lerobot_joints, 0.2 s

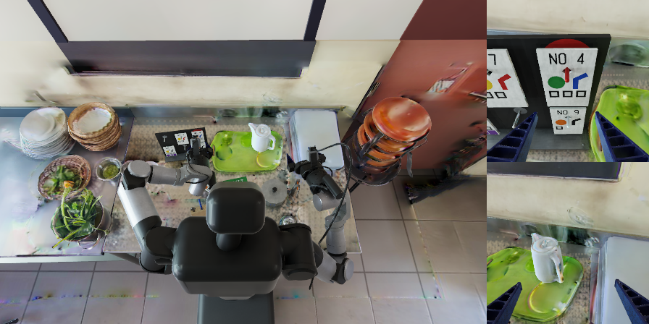R joints 3 -36 -29 -138 -60 58 -95, 438 -300 270, 92 29 -26, 30 -95 0, 103. L joints -85 52 -98 -111 9 81 -28, 551 162 149, 91 14 -39, 15 -99 0, 66. Camera -162 -31 1309, 47 -2 -88, -1 -100 2
{"right_j1.pos": 2.7, "right_j2.pos": -36.1, "right_j3.pos": -28.8, "right_j4.pos": -137.7, "right_j5.pos": -59.8, "right_j6.pos": 57.9, "right_j7.pos": -95.4, "right_grip.pos": 100, "left_j1.pos": -85.5, "left_j2.pos": 51.8, "left_j3.pos": -98.0, "left_j4.pos": -110.7, "left_j5.pos": 9.1, "left_j6.pos": 80.8, "left_j7.pos": -28.3, "left_grip.pos": 63}

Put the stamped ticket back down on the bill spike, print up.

{"right_j1.pos": 2.7, "right_j2.pos": -36.1, "right_j3.pos": -28.8, "right_j4.pos": -137.7, "right_j5.pos": -59.8, "right_j6.pos": 57.9, "right_j7.pos": -95.4, "right_grip.pos": 100, "left_j1.pos": -86.0, "left_j2.pos": 54.8, "left_j3.pos": -98.0, "left_j4.pos": -118.9, "left_j5.pos": 9.0, "left_j6.pos": 85.5, "left_j7.pos": -28.9, "left_grip.pos": 64}
